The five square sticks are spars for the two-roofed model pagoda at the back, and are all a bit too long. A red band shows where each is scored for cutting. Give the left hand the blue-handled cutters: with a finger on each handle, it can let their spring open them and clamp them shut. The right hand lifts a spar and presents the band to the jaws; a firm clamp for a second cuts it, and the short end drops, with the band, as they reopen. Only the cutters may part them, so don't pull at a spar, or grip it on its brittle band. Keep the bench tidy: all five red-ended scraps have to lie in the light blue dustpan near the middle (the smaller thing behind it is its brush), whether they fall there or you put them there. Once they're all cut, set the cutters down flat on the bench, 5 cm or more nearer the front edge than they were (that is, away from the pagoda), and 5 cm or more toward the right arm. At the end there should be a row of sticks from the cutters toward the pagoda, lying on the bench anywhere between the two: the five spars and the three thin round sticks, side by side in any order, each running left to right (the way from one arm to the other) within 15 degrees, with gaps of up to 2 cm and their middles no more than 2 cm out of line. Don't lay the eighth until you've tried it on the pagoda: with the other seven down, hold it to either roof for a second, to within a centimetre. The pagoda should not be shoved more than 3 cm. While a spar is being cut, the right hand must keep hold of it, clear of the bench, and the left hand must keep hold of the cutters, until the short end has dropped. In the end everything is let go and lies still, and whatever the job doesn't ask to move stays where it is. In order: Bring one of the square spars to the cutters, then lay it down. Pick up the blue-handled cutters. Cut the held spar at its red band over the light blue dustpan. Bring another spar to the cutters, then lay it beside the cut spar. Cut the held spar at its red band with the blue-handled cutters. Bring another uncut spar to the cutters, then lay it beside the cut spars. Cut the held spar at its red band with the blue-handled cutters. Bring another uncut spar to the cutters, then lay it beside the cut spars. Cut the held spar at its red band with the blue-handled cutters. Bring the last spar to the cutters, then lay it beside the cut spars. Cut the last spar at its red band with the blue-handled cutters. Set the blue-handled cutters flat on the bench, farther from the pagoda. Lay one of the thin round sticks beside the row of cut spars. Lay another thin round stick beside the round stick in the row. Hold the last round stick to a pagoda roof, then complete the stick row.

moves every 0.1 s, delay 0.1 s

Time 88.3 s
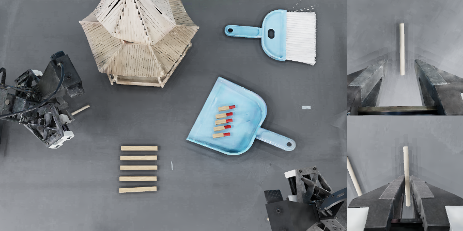C574 R549697256470595496482499598003 L444702308531593518550500413027

R434487509501511497498
R428499510501510497498
R425502510501508497498
R425502509500506498498
R424502509499505500498
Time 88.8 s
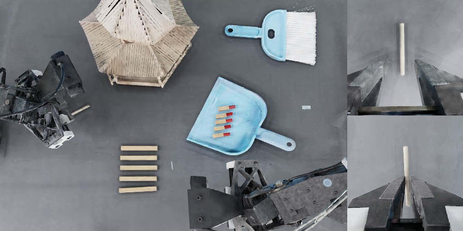C574 R519691259473596501495498600003 L444702308531593518550500413027

R425502509499504501498
R424501509498503502498
R433507507498502503498
R442515506498501503498
R464519504
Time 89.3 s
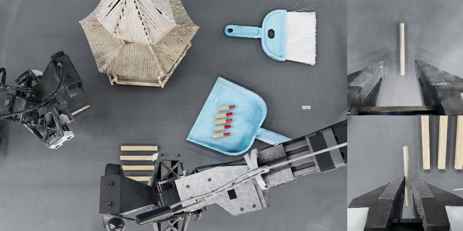C574 R487694263471596501500499600003 L444702308531593518550500413027

R482520501
R493514499
R496509498
R497502498
R498499498
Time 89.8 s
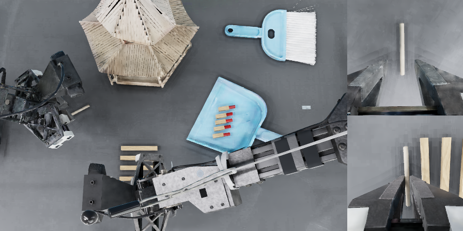C574 R480702264470596500500500600003 L444702308531593518550500413027

R498497499
R498497499
R499497499
R499498499
R499498499
R499497499
R499498500
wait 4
R500503500
R500506499
R500506500
R501505500
R501505500501500500514
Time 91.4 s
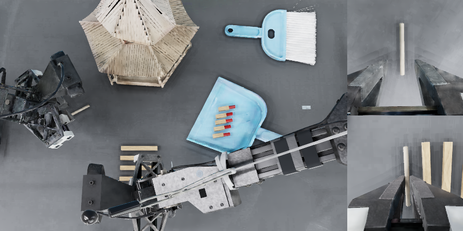C574 R479702263469595499500501600003 L444702308532593518550500413027

R502506500501500500509
R502506500500500499506
R504507500
R504506500
R503504501
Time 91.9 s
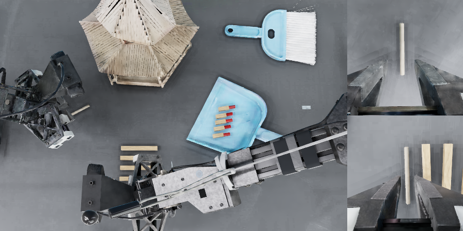C574 R479702263468595499500501600013 L444702308532593518550500413027

R503494501
R502483501
R517469495501498499500
R530455488500497500500
R550461479500493501507
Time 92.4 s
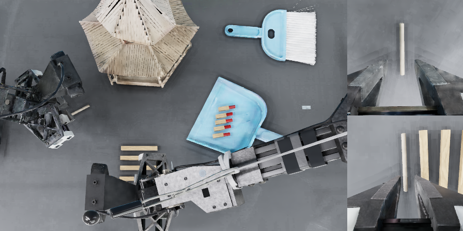C574 R484699263472596500500499600013 L444702308532593518550500413027

R566477472500490500507
R573489470501488500509
R575492472501487500506
R575493473500486501505
R575494474499485502500
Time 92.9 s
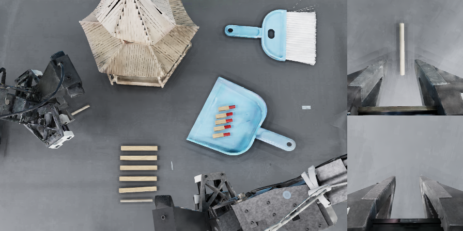C574 R514693252475597497483498599024 L444702308532593518550500413027

R576495474498483503500
R576497474498482503500
R567510477498483503500
R558524481498483503500
R534529489498489502500
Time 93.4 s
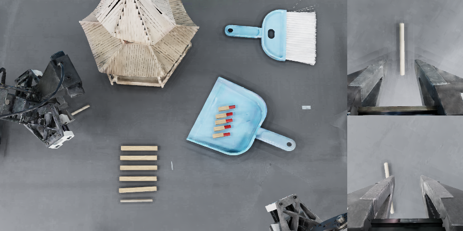C574 R546693241473595488459500591025 L444702308532593518550500413027

R515528496499495501500
R503519501
R502512502
R502507502
R502505502
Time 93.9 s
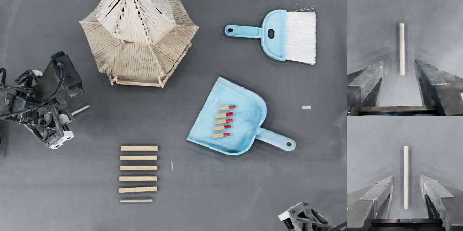C574 R551700239471594484453500588025 L444702308532593518550500413027

R502505503
R502506503
R501504501
R501502501
hold
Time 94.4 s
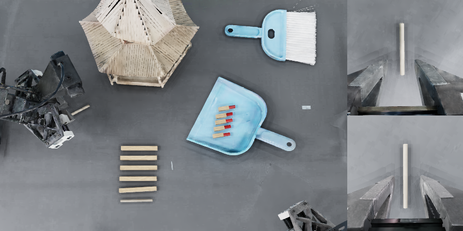C574 R552701239472595485453500588025 L444702308532593518550500413027

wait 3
R502503499
R502505497500501500500
R503505497
R502505497
R501505498
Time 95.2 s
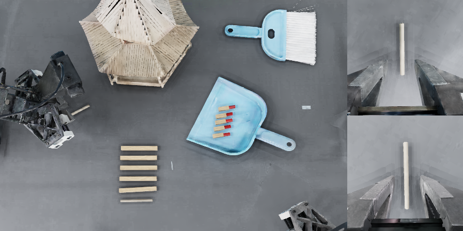C574 R552703239472595486454500589025 L444702308532593518550500413027

R500505499
R501505499
R501505499
R501505499
R500500500
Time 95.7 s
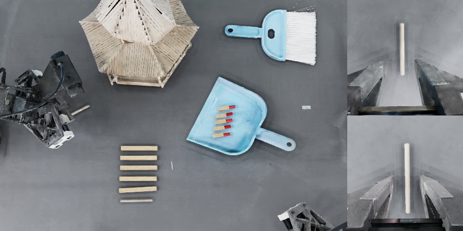C574 R552704239471595485454500589025 L444702308532593518550500413027

R500500500500500500500
R500500500
R501499500
hold
R501499500500500500475
R500499500500500500475
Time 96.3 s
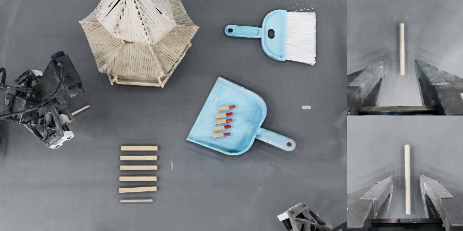C574 R552704239471595485454500589019 L444702308532593518550500413027

R500499500500500500487
hold
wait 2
R500490500
R499480500
R482467503501504500498
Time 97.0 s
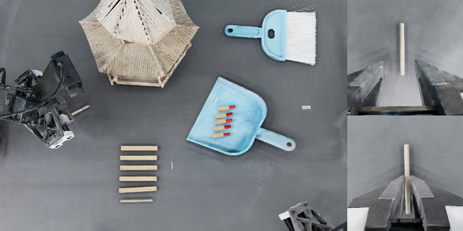C574 R553703239472595486455500589004 L444702308532593518550500413027

R464458506501509500498
R441469513501515499498
R428483519501518499498
R421494522501518498498
R420497521501517499498
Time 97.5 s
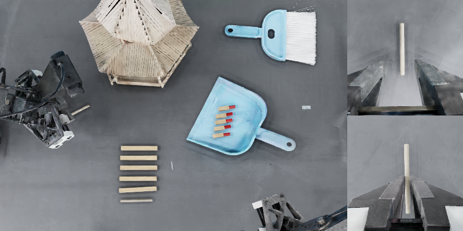C574 R534693244473596493470498595004 L444702308532593518550500413027

R420497521500515500498
R420497521499513501498
R419496521499512502498 L500503499
R418495522499511503498 L500506498
R426502520498509504498 L499508499
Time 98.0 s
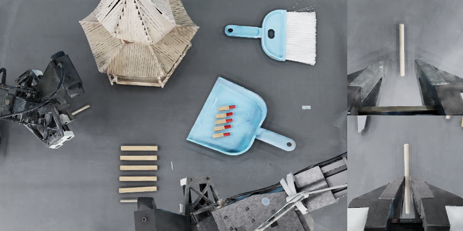C574 R500694253475597500492498600004 L444702309532593519550500413027

R434507517498507505498 L498508499
R457513511499504504498 L498506499
R476515505499502504498 L498503499
R487510502499500503498 L498502499
R490502500499500504498 L498502499
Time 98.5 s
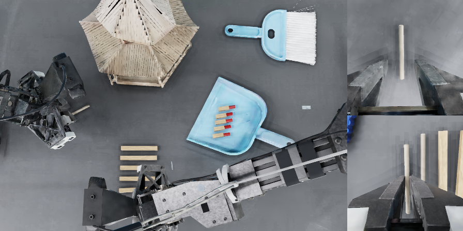C574 R482702259473596501500499600004 L444704309532593519549500413027

R492496500499500503498 L498502499
R493494499499500503498 L498502499
R494493499
R493493500
R494493500
R494493500
R494493500
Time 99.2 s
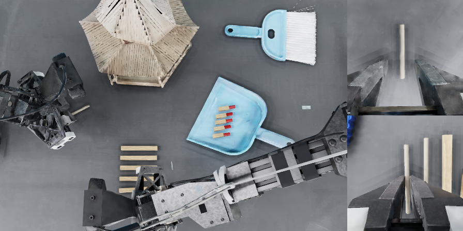C574 R481704258472596500500500600004 L444704309532593519550500413027

R495493500
R496494501
R498496501
R499497502
R499497500
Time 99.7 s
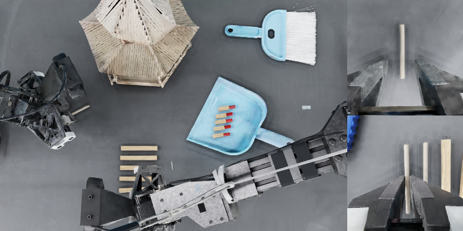C574 R480703258471596500500500600004 L444704309532593519550500413027

R499497500
R499497500
R500498500
R499497500
R500498499
R500497499
R499497500
R500498500
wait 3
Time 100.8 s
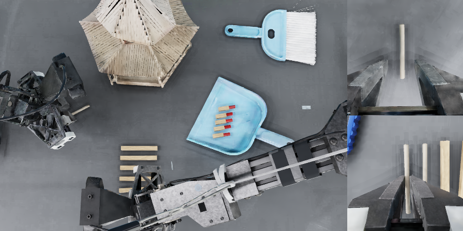C574 R480702258470595500500500600004 L444704309532593519550500413027

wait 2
R501505501
R500508501
R501509501
R502508502
R503508502501500498514 L500500499500501500474
R503509502501500498509 L500500499500501500474
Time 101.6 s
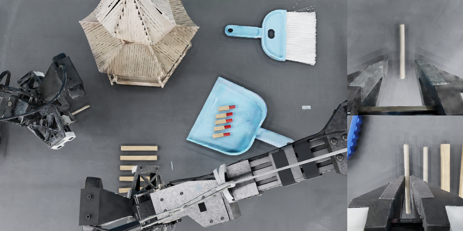C574 R479702258469595499499500600005 L444704309532593519550501413020

R503508501501500498506 L499501499500501500487
R503508501 L499499500
R503508501
R503507500
R502497501 L500490501
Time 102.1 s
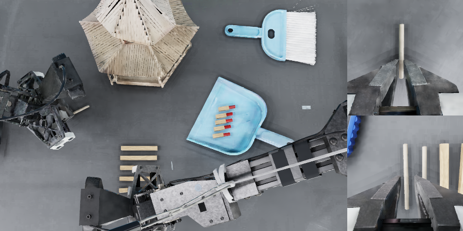C574 R479702258469595500499500600013 L444704308532593519549500413003

R502486501 L500481501502501500498
R515467503500499498500 L501464506
R526449505500498499500 L504451512
R547447510500497498521 L506445525500500498498
R563458515501496497521 L505445537499500498498
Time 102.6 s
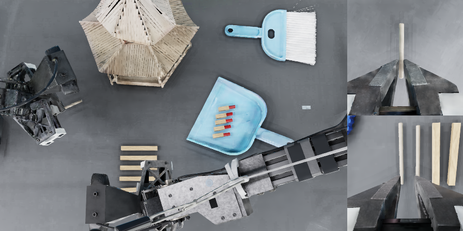C574 R487694260474597501498498600017 L441694310529594519545504411003

R572467518501495497531 L504448544498501497498
R574470518500495497521 L504448547498502496498
R574471518499495499527 L516461546499503495498
R575474518499496501517 L528473544499503495498
R575475518499496504509 L531487531500502496498
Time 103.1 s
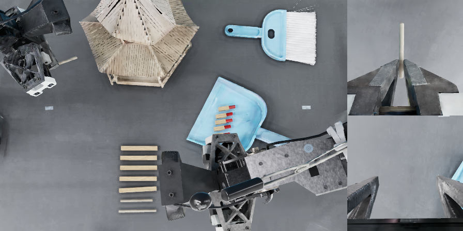C574 R518679268478597500490498599063 L443678327530594513540500408003

R575477518498495506500 L527495521501501496498
R571480516497495509500 L519495513502501496498
R568482516497496511500 L512492509502500497498
R551488511498498510500 L509491507502500497498
R536494508498498508500 L507491506502500497498
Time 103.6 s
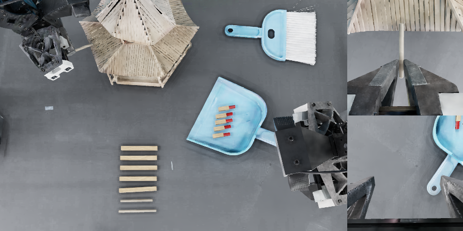C574 R548667276464593495483499599068 L449678333531594512539499408003

R519501503499499503500 L507491506502500497498
R508504501 L507491506502500497498
R503506500 L505492505
R501506500 L503495503
R501506499 L501497501
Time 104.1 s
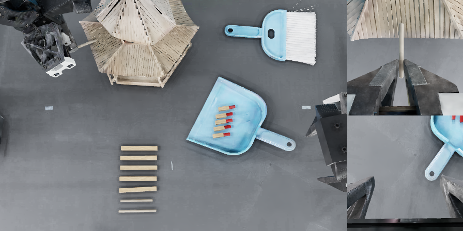C574 R555665278457590493482500598068 L451676334533593513539499408003

R501506499
R501505499 L500498501
R500503499
R500502499
hold
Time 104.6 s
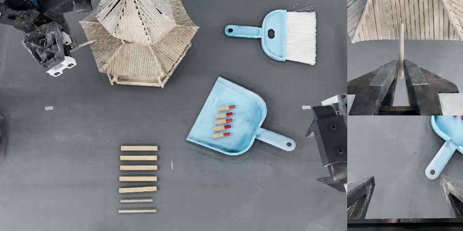C574 R555666278459591493483500598068 L451676334534593513539499408003

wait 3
L500502500
L500505501
L500506500
L499509499
L497513498
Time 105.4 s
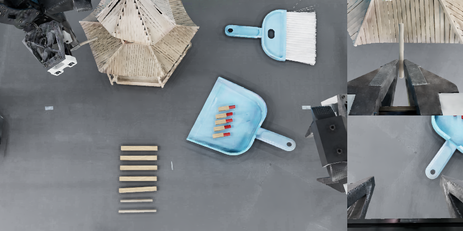C574 R555666278460591493483500598068 L452676335535593514539499408003

L497513497
L496515497
L496517497
L495515497
L495513496498500503498
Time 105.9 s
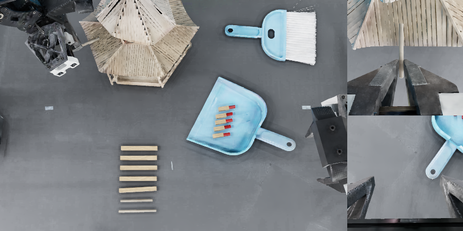C574 R556666278460591493482500598068 L453678335536592515539500408003

L495511496498500503498
L500500500500500500498
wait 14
L492496497
L484492493
L482490474500504501498
L483491455499507502498
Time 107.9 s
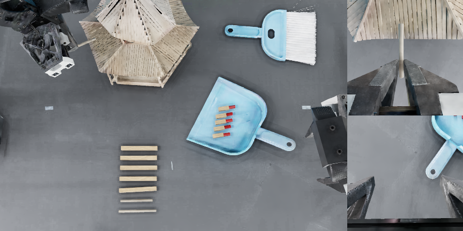C574 R556666278460591493483500598068 L450676334536592515539500408003

L501501437499513503498
L516511429499517504498
L524517425499518504498
L525520426500517505498
L527520427501516504498
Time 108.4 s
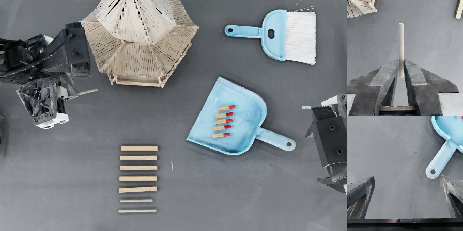C574 R556666278460591493483500598068 L453678307534594506521499402003

L530516429502515502498
L531515428502512500498
L531515428501510499498
L532515427501508497498
L531516427500506497498
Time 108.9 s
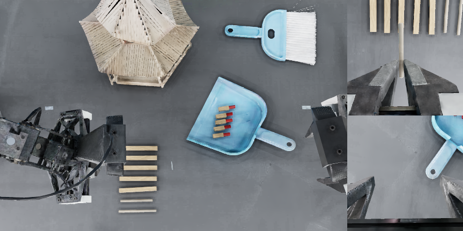C574 R556666278460591493483500598068 L466686276531595502505501400003

L525526440500505496498
L519535453500503496498
L512533473499502497498
L507527486499502498498
L504517494
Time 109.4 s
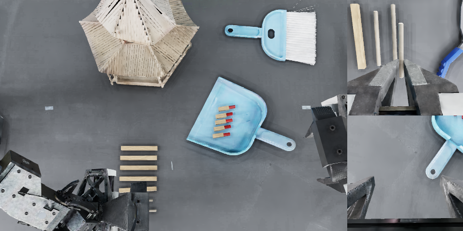C574 R556666278460591493483500598068 L474699256535594501501501400003

L501511497
L500505498
L498502498
L497501498
L497500499
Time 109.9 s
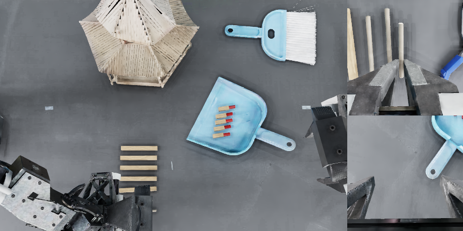C574 R556666278460591493483500598068 L475703255536593500501500400003

L497500499
L497501499
L498500498
L498500499
L498500499
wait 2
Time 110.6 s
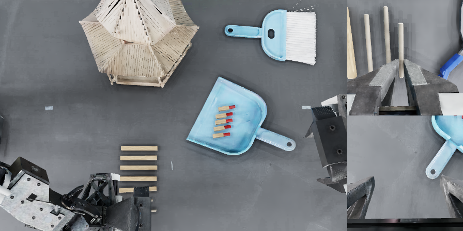C574 R556666278460591493483500598068 L475703255536593500500500400003

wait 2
L502503499
L503506497
L503506497
L503503498
L503502498
L503502498
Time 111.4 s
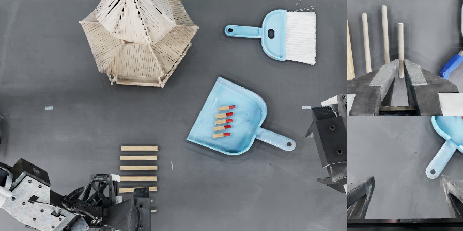C574 R556666278460591493483500598068 L475704254536593501500501400003

L503502497500500500514
L502502498500500500510
L502501498500500500506
L503502500
L503501500
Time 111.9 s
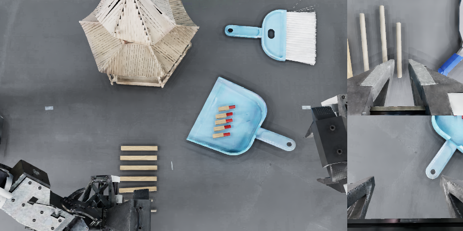C574 R556666278460591493483500598068 L475704254536593500500500400013

hold
L500493500
L501486501
L500465502
L500446501500501498500
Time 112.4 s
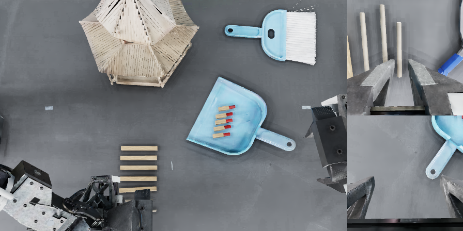C574 R556666278460591493483500598068 L474703254534594502500501400013

L489434509500503499521
L477433517500505500521
L463441526500507501530
L453453534500508502520
L452462534499508501527
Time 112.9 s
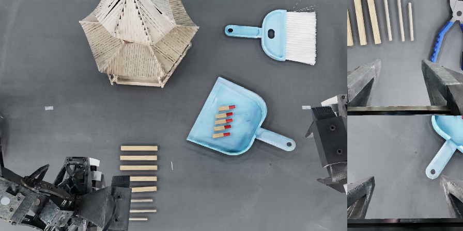C574 R556666278460591493483500598068 L465680260532595500492503400046

L453467532498507500517
L464477525498505499509
L474484518498503499500
L486493510
L493497505
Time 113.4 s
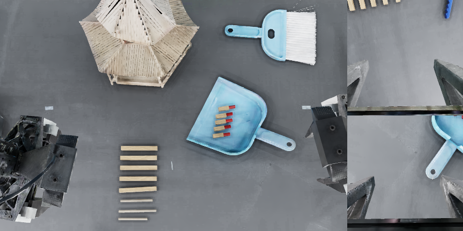C574 R556666278460591493483500598068 L450668270532595495483500401068

L497499502
L497500502
L497500502
L498500502
L499500502
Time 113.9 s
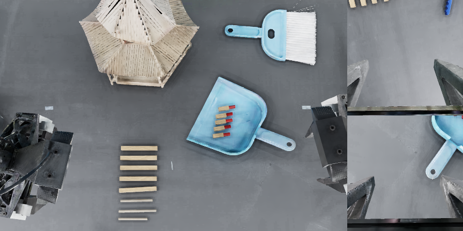C574 R556666278460591493483500598068 L449667271532595494483500402068

L499500501
hold
hold
hold
hold
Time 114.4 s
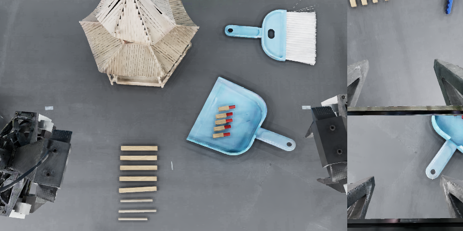C574 R556666278460591493483500598068 L449667271532595494483500402068

hold
hold
hold
hold
hold
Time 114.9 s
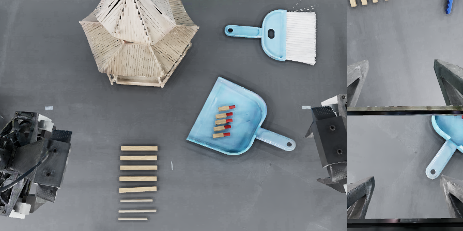C574 R556666278460591493483500598068 L449667271532595494483500402068

hold
hold
hold
hold
hold
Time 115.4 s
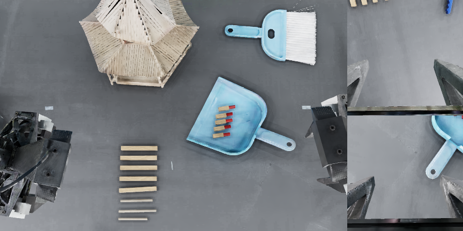C574 R556666278460591493483500598068 L449667271532595494483500402068

done
